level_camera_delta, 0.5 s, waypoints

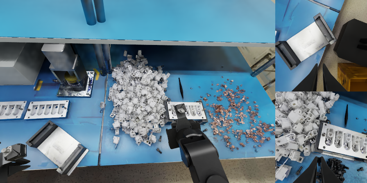R 175 454 137, 0 74 67, 96 -19 21, 7. L -273 420 1, 31 94 14, 41 0 -91, 9. Camera 553, 7 86 51, 100 -8 0

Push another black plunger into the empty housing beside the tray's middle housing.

R548468557561511523495 L500500500500500500500
